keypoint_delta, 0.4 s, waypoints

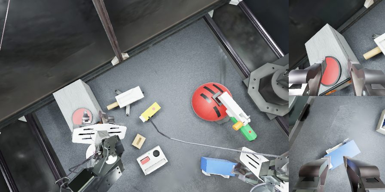R 285 607 -143, -33 88 -35, -80 -6 60, 23. L -168 598 45, -44 68 59, 85 52 4, 36. Camera 753, 0 99 17, 100 0 0

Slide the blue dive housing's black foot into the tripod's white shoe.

R580525488433474500456476531 L522528489483479516518458544
